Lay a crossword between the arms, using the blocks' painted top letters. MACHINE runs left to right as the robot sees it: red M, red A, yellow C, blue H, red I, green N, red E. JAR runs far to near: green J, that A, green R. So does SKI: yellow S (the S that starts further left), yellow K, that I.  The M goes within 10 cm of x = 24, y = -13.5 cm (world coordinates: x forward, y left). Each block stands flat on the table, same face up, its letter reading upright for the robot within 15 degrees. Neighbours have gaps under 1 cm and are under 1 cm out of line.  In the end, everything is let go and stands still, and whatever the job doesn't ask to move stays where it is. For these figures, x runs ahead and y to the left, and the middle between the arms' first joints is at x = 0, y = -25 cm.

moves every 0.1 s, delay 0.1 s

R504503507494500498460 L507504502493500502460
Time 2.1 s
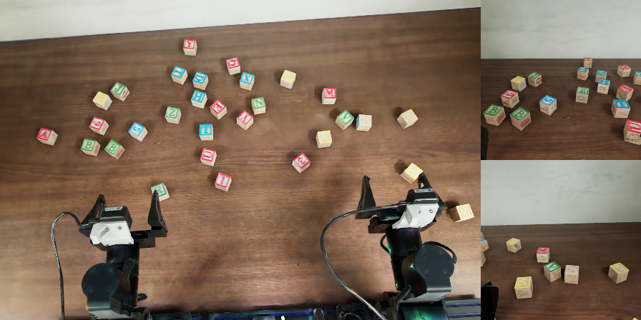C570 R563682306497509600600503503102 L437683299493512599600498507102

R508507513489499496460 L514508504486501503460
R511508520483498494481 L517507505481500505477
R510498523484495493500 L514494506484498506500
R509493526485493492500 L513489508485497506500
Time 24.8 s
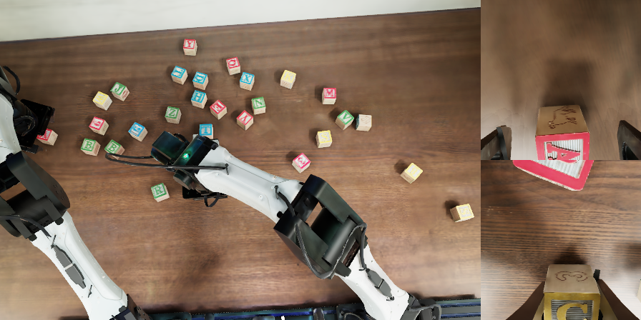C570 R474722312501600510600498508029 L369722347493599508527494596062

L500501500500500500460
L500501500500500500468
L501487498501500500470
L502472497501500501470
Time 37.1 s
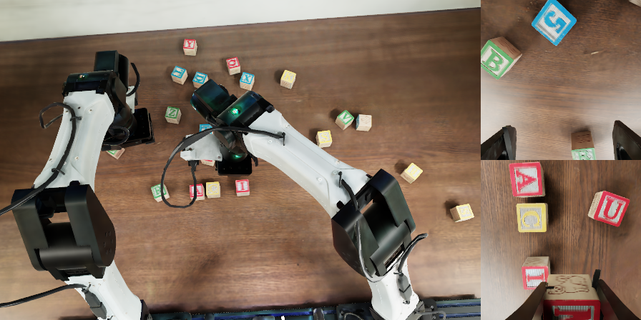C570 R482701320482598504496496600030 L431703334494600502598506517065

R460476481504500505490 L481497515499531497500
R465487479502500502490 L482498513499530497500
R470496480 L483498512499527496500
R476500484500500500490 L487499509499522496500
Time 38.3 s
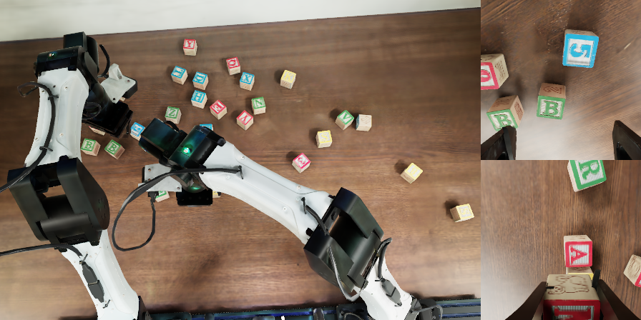C570 R465701306481598504494495600030 L419704342496600499591503459065

R497504500 L494501503500508496500
R499503499 L496500503500506496500
L498499502500503496500
R498498500 L499499501501502496500
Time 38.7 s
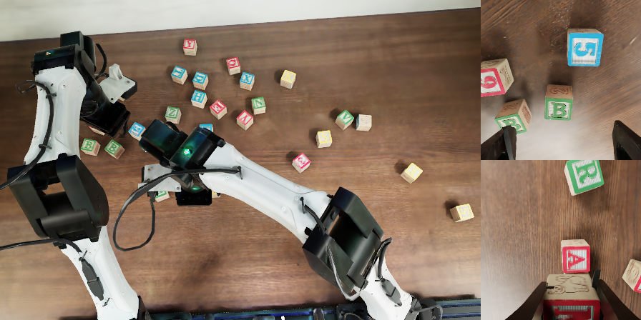C570 R464702307480598505495494600030 L418704343497600499588502453065

R498498500 L499499501501501496500
R498498500 L499499500500501496500
R499499500
hold
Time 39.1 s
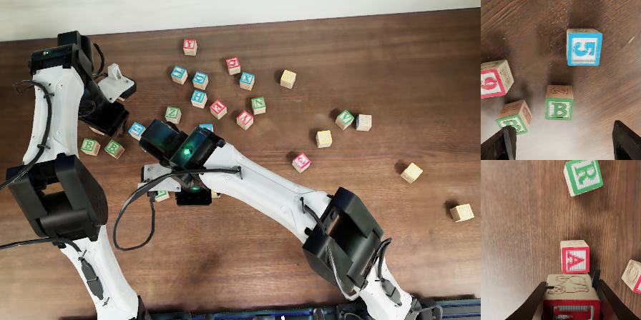C570 R464702307480598505495494600030 L417704343499600499588501452065

hold
R499498500
R499498500
R499498500
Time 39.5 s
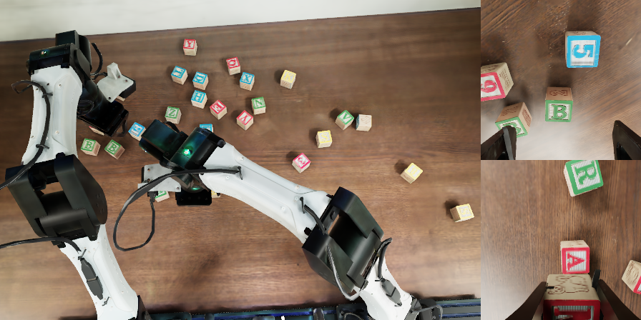C570 R464703307480598505494494600030 L418704343500600499587499452065

R499498500
R499498500
R492500499
R484501497499500500490
R473506497
R466510496
R470519498498501500490
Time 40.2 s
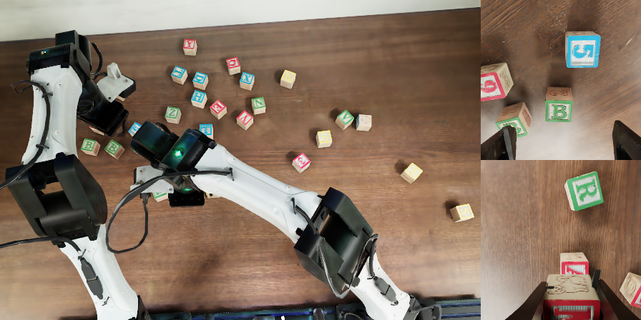C570 R458703306479598505492493599030 L418704343500600499587499452065

R476524501497502500490
R489527505497503499490
R496527507498503500490
R499524508
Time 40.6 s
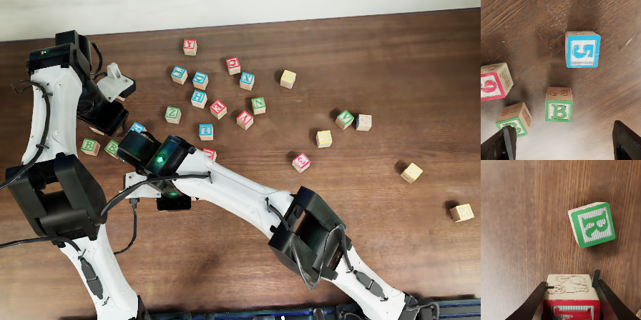C570 R452712306481598504491495599030 L418704343500600499587499452065

R505526506498502500490
R508526504497502498490
R508523505497502498490
R508520506497502499490
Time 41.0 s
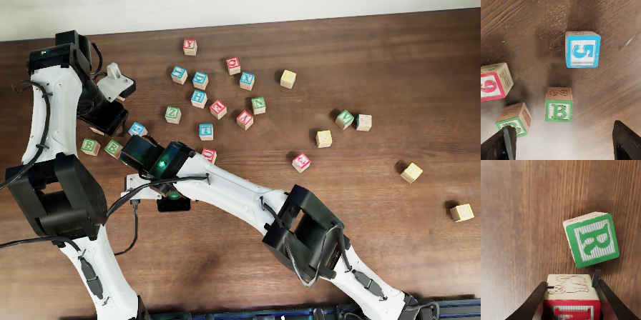C570 R451717307479598505492493599030 L418704343500600499587499452065

R508519506497501498490
R507515504496501498490
R505512502497501499490
R504509502497501499490
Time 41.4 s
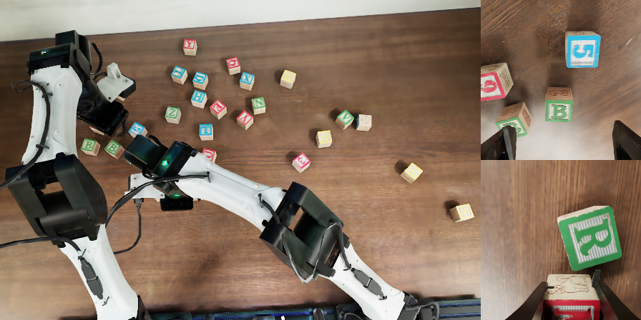C570 R452720308480598505492494599030 L418704343500600499587499452065

R504508502497501499490
R504507502497501499490
R504507502497501499490
R503506501
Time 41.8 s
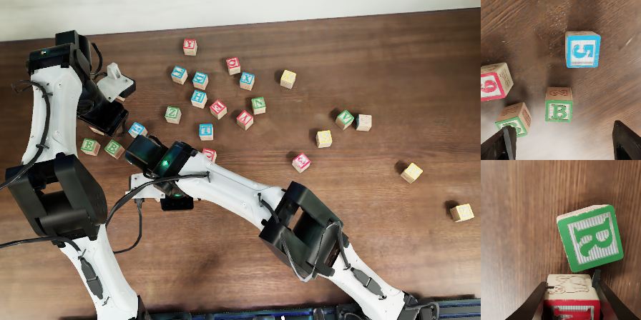C570 R452721309480598504492494600030 L418704343500600499587499452065

R502503500
R500500500499500501536
R499499500500500501536
R500499499500500500528
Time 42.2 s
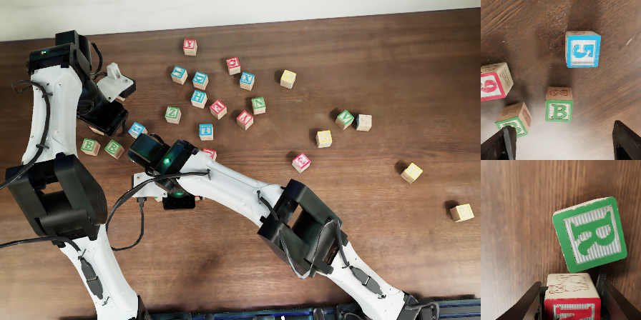C570 R453722309480598503493496600050 L417704343500600499587499452065

hold
R501484499501500501500
R502470499501500502500
R504456501502506502500
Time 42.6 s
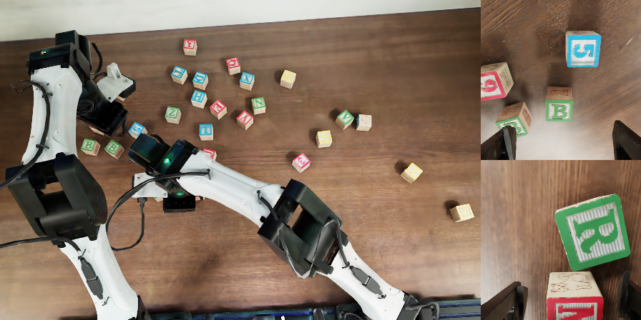C570 R454723308482598501493497600065 L417704343500600499587499452065

R503442507504511504500
R506437519506518505500
R511440529508523505500
R519453537509527503500
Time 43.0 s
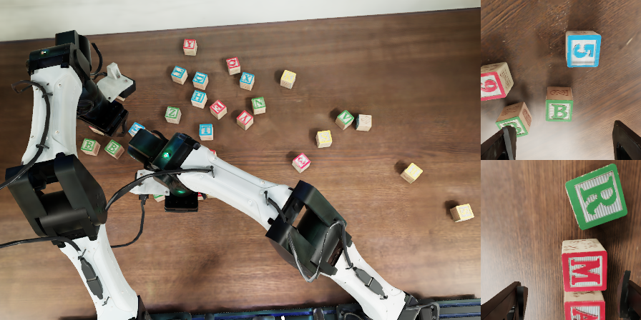C570 R458714308485599500501501600065 L417704343500600499587499452065

R523465538508528502500
R526473537508529500494
R527476535508529500494
R528477534508528500500
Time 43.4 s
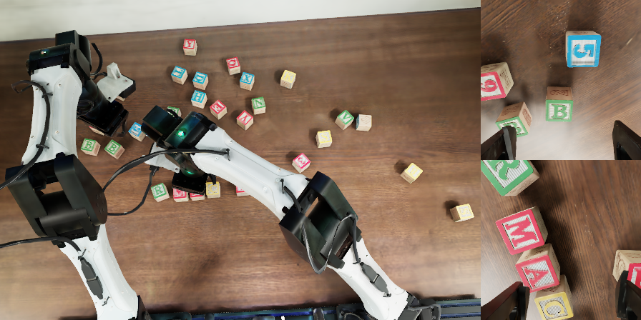C570 R466711318489599505527498596061 L417704343500600499587499452065

R530478533508528499500
R531480533508528499500
R532481532509528499500
R530480534510528500500
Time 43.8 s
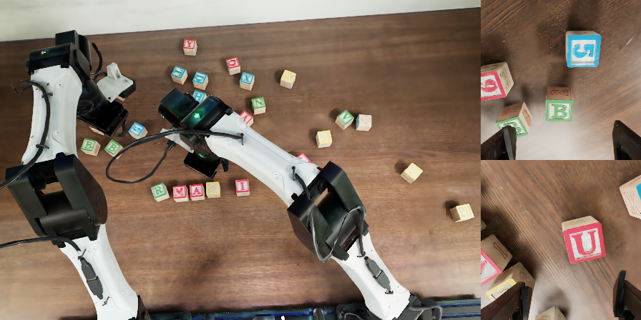C570 R475711327494599510551494586059 L417704343500600499587499452065

R530480533510528500500
R528481535511528501500
R526482538512528501500
R525483540513528502500
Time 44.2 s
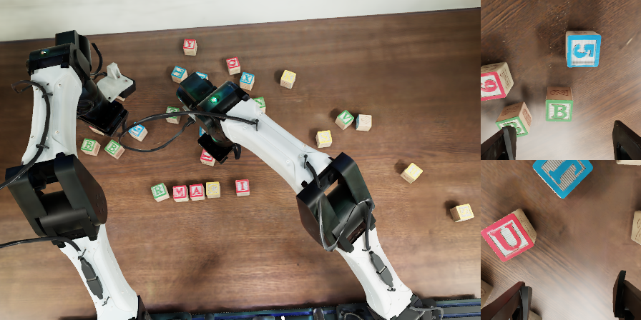C570 R484711336499599515572490569059 L417704343500600499587499452065

R524483543513528502500
R524487543513528502500
R525491542512528502500
R527497539511528501500 L499500507503500499495
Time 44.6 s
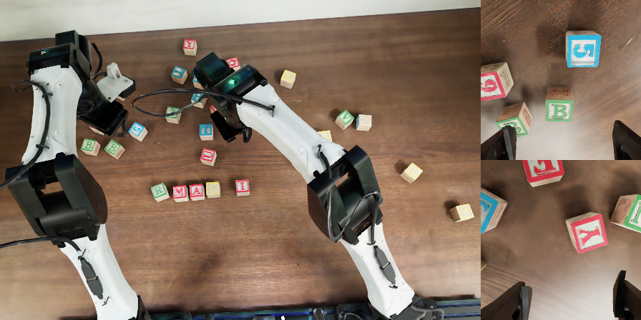C570 R492707348502597523587487547059 L417704343500600499587499452065

R528497538511528501500 L499500515505500498495
R528494538512528501500 L499501525508500495500
R528492539513528502500 L500502533511500493500
R528491539513528502500 L501502538512501491500
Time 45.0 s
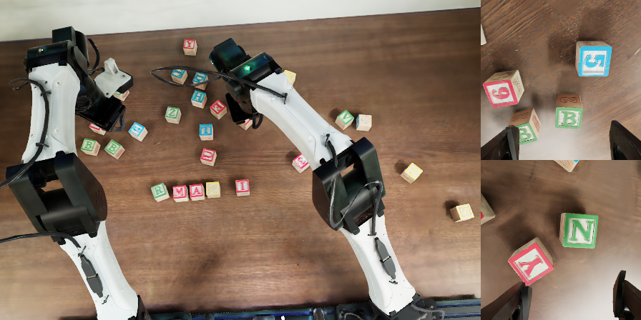C570 R500709356506596527596486525059 L416704346500600502588501452061

R529492538513527502500 L503501538513501490500
R530493538513527502500 L504501540514502490500
R530494537513527502500 L505501539514503490500
R529494536514526503500 L505503537513503490500
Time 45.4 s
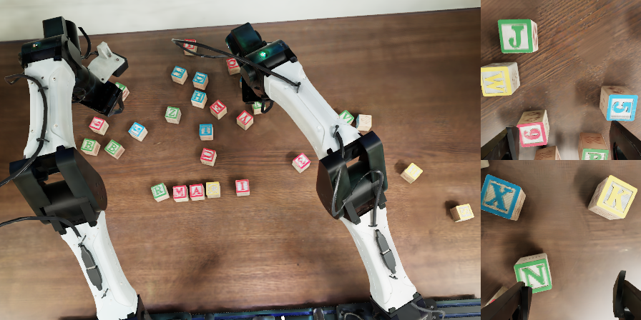C570 R509708368511593534599489496059 L414705360507598517589502454061

R526494533513524503500 L506504533511503491500
R522493527511520502500 L506504526509503492500
R518495523510517501500 L506505520508503493500
R515498519509515500500 L505505516507503494500
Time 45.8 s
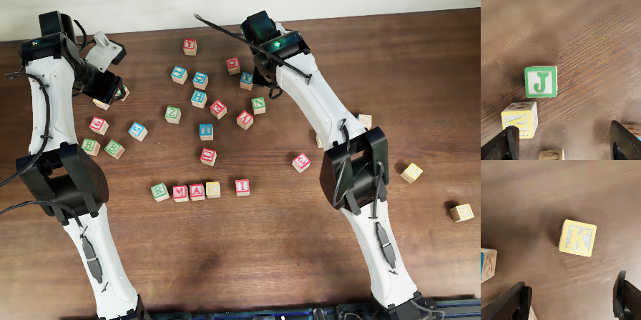C570 R516708376515591539597495475059 L414707370513595527589501454061

R513498517509513500500 L505505513506502495500
R511498517509512500500 L505507510505502495500
R511496514507510499500 L505507506503502495500
R509499511506508499500 L506511501500502495500
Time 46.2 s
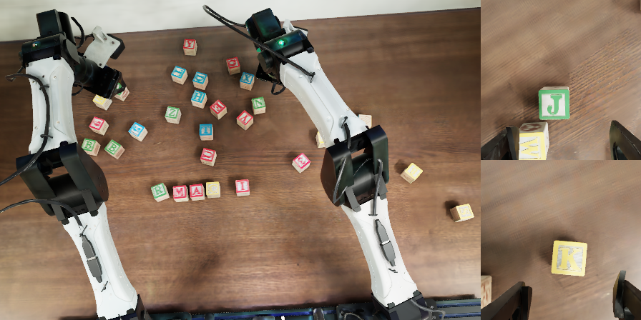C570 R519709380517590541594498466059 L414707375515593535589503454061

R506501509505506498500 L505514500499502496500
R506503508505505498500 L505516500499502497500
R505505506504504497500 L505516501499502497500
R506506504502504497500 L506513499499502497500
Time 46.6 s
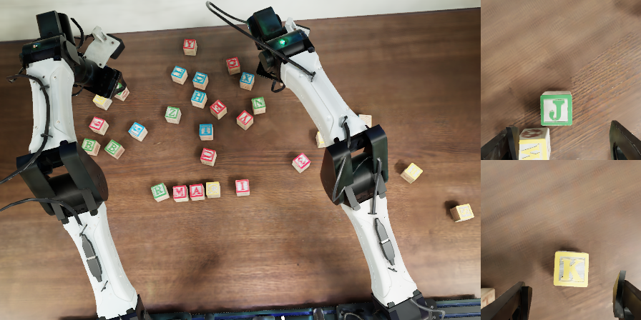C570 R519710382516589543593501463059 L413708375516592535589502454061

R507505502502504496500 L506512498499502497500
R507503502502504497500 L506510498499502497500
R507502502502504497500 L506509497498502497500
R506501502502503497500 L506508497499502497500
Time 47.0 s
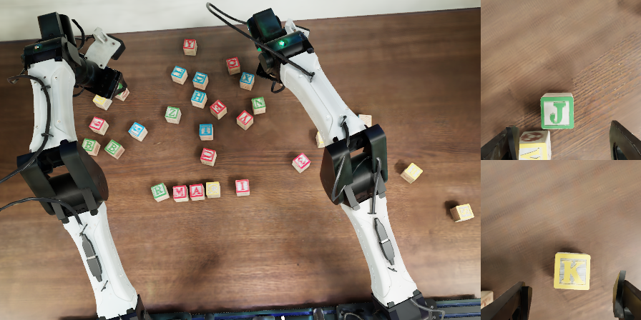C570 R519711382517589543593501462059 L413709376516592536589502454061

R506501502502503497500 L506508497499502497500
R506501502502503497500 L505507497499502497500
R504501501501502498500 L504501499
R502500501 L502500500
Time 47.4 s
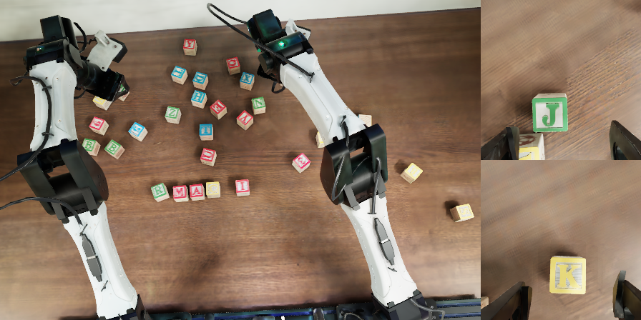C570 R520711382519588544592499460059 L415711375519592534588500453061

hold
hold
hold
hold
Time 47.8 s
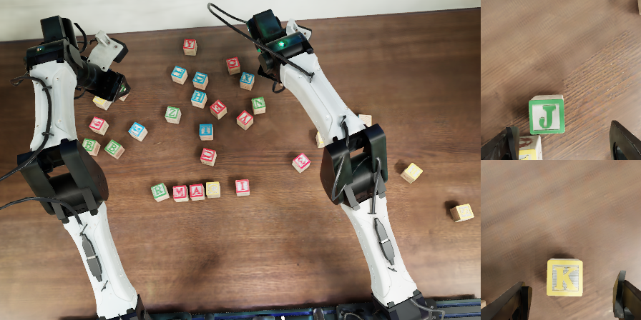C570 R521711383521587544591499460059 L415712375520592534588499452061

hold
hold
hold
R499498501
R499498501
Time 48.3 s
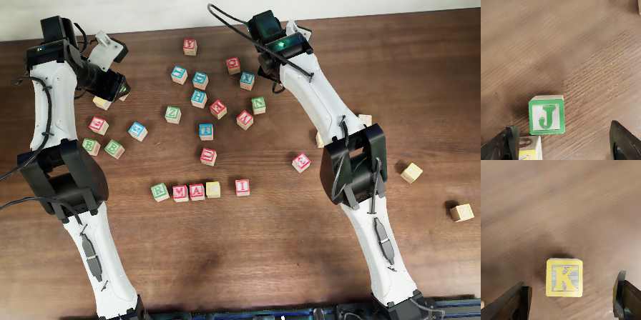C570 R521712383521587544591499460059 L415712375520592534588499452061

R499498501 L497505505500499501500
R499497501 L495512509500497501500
R499497501 L495519511
R499497501 L495522511500497501500
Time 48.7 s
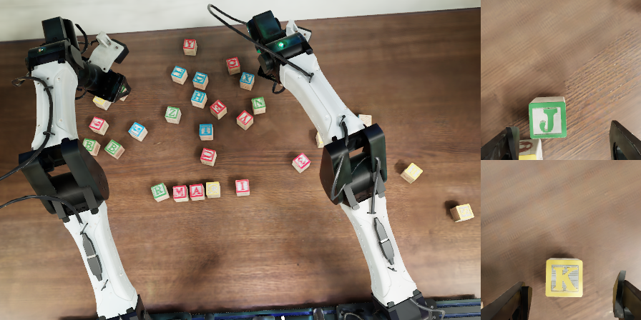C570 R521712383521588544591498460059 L415714376520592534588498452061

R499497501 L495517509501497501500
R499498500 L495513508501497501500
R500499500 L496508505
L497511502
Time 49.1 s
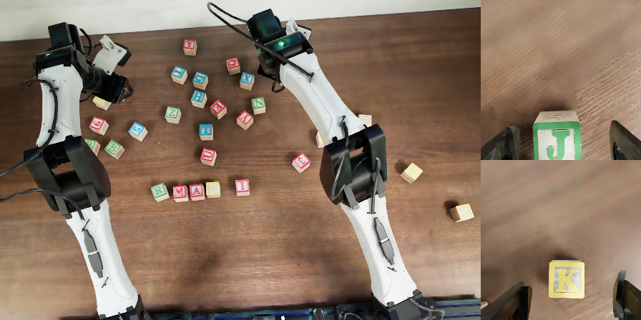C570 R520711383520587545591499460059 L414720378520592535588499452061

L497509501
L498507501
L498505500
L498505501
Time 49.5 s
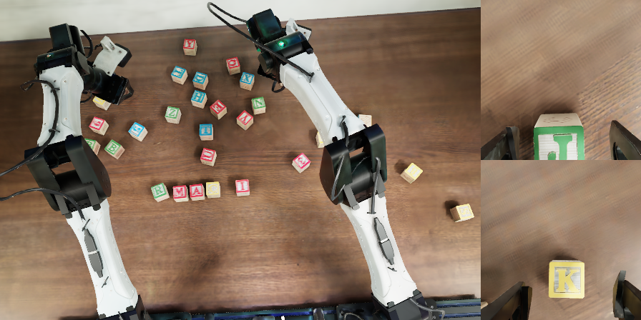C570 R520711383520587545591499460059 L414721378520592535588499453061

L498505500
L498505500
L498504501499498501460
L498503500500499501460
L499501501500499501460
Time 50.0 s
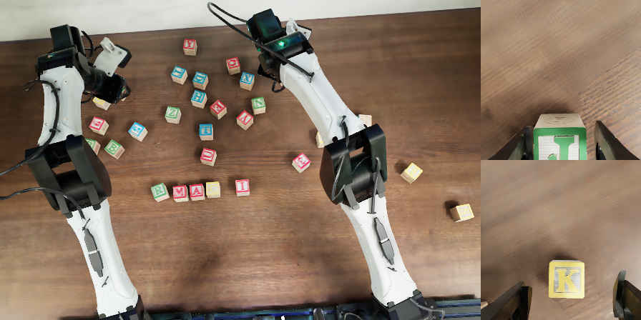C570 R520711383520587545591499460059 L414722378519592535589499454036

L500501499500500500471
L501486499501500500471
L503472499504500501471
L504458497504500501490
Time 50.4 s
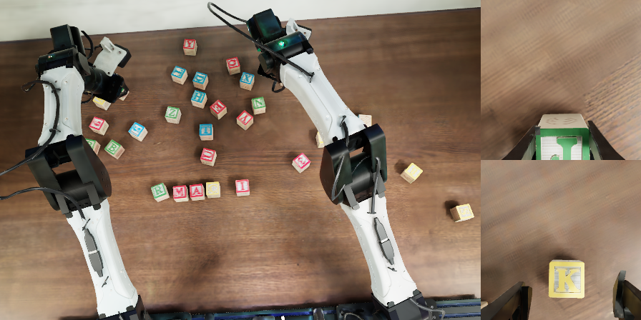C570 R520711383520587544591499460059 L413722379518592535589500455030

L506444495503499501490
L511434491504497501490
L513424494508495502490
L519429485509494502490
